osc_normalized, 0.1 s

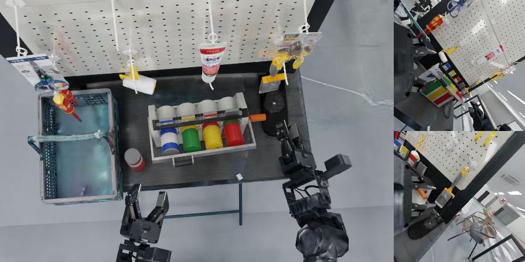R 596 -235 222, 96 17 -20, -4 -69 -72, 40. L 445 114 257, 97 -26 -1, -22 -80 -56, 65. Camera 280 4 1603, 22 -1 -97, -4 -100 0

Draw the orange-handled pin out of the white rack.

[-0.006, 0.004, -0.004, 0.049, 0.027, -0.010, 0.25, -0.013, -0.072, 0.002, 0.062, 0.008, -0.031, -0.20]
